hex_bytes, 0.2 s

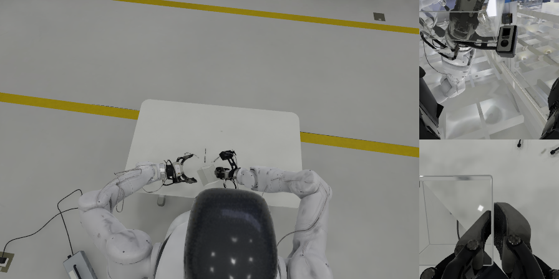R 55 1267 400, -69 64 33, 72 58 38, 2. L -47 1178 395, 97 16 17, -15 -11 98, 119. Camera 1359, 2 91 42, 100 -2 0

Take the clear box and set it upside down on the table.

83B7977BD95D870935FFF7D07E38497FE7737CE009
